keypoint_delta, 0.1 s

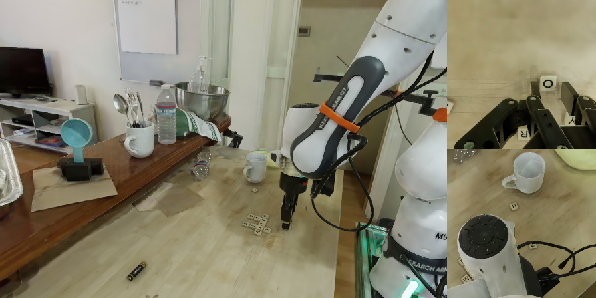R 208 494 664, 1 100 1, -40 2 -92, 31. Camera 518, 2 38 92, 100 -5 0

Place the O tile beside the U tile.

R499502501497500495502499502
